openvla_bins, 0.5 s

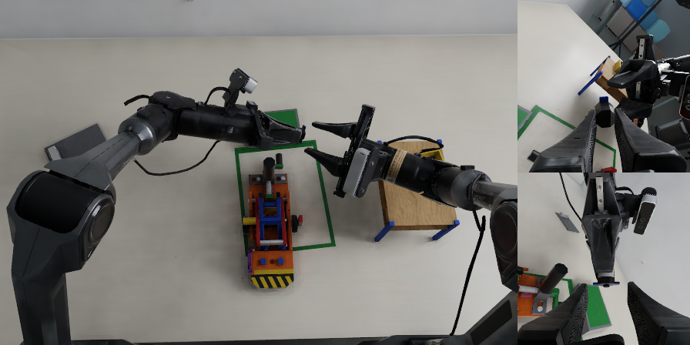R 102 -59 772, -88 -35 34, 24 -91 -33, 43. L 56 -70 777, 94 11 32, 26 39 -88, 20. Camera 850, 0 -41 -91

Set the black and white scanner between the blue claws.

127 128 127 128 128 128 112 121 143 89 120 109 129 0
